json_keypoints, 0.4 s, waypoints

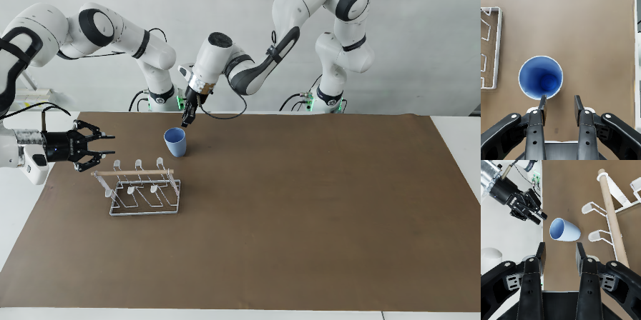R 555 -405 272, -53 64 -56, 69 -6 -72, 39. L 332 -236 144, 6 -43 -90, -100 -6 -3, 39. Camera 1051 -44 883, -59 1 -81, 0 100 2
{"right": {"points": [618.5, -481.9, 339.8, 534.8, -403.6, 293.6, 575.6, -407.1, 251.3]}, "left": {"points": [325.0, -185.4, 252.1, 302.4, -238.2, 142.7, 360.8, -234.6, 144.6]}}

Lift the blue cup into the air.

{"right": {"points": [618.3, -480.2, 340.8, 534.5, -402.2, 294.3, 575.4, -405.6, 252.1]}, "left": {"points": [326.2, -219.6, 227.3, 303.5, -272.6, 118.0, 362.7, -268.9, 120.0]}}
